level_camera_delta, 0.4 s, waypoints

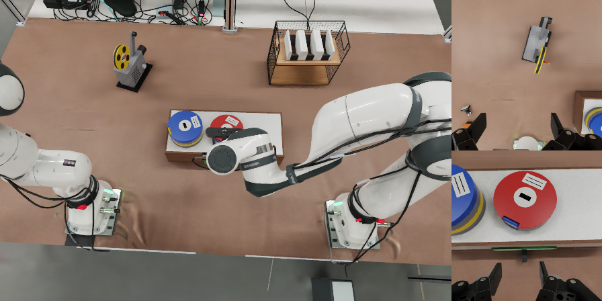R 0 921 377, 3 92 39, 100 -2 -4, 56. L -484 627 778, -6 100 -5, 100 6 -5, 89. Camera 1116, 1 92 40, 100 -1 0

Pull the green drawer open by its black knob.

R507576470504499501499
